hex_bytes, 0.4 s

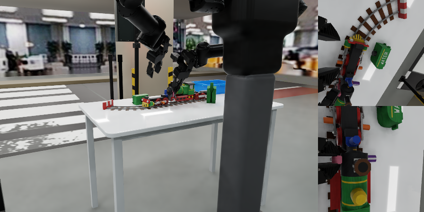R 97 240 1461, -28 85 45, 85 -1 53, 14. L -33 119 1285, -14 74 65, 65 -43 63, 46. Camera 344, 0 23 97, 100 0 0

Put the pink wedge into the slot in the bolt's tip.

80A8127DC7FD7FF7FBFFF80080080080080080087A
